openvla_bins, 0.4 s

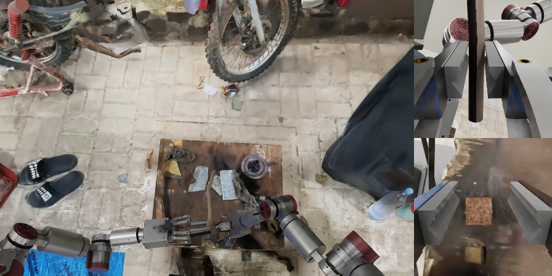R 50 379 1392, -41 44 80, -11 -90 43, 46. L -3 280 1105, 98 -15 -12, 2 71 -71, 14. Camera 1450, 0 -44 -90

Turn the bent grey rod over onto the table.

138 108 78 115 85 161 183 134 126 113 129 146 120 0
